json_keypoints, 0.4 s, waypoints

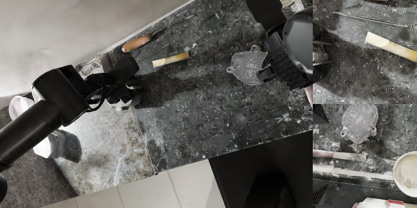R 290 -296 141, 0 0 -100, 14 -99 0, 103. L 405 172 26, 1 -3 -100, -97 -24 0, 33. Camera 246 -295 851, 9 45 -89, -31 -83 -46
{"right": {"points": [290.3, -295.5, 261.2, 281.9, -235.0, 141.0, 298.6, -356.8, 141.5]}, "left": {"points": [404.2, 175.6, 146.1, 379.8, 165.5, 26.1, 431.0, 178.1, 26.3]}}

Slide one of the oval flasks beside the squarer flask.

{"right": {"points": [290.3, -295.2, 261.3, 281.8, -234.8, 141.0, 298.6, -356.6, 141.5]}, "left": {"points": [402.2, 203.0, 145.8, 378.3, 193.3, 25.7, 428.7, 207.9, 25.9]}}
